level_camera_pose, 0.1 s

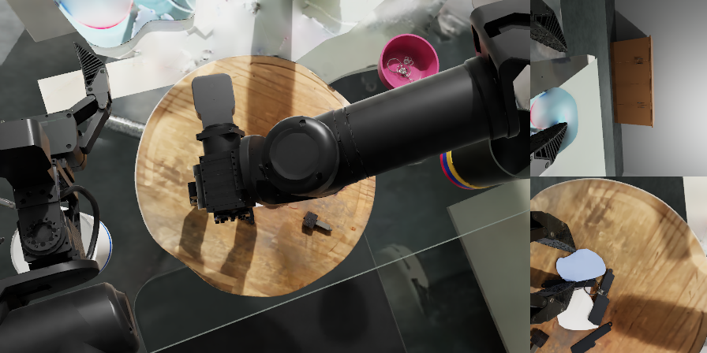R 66 835 80, 8 100 2, 98 -8 15, 45. L -177 648 238, -21 24 95, 98 1 21, 95. Camera 867, 15 98 12, 99 -15 0
R517709270508600502598492515045 L456662309479524595598501521095

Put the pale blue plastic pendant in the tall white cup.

R517709270508600502598492516038
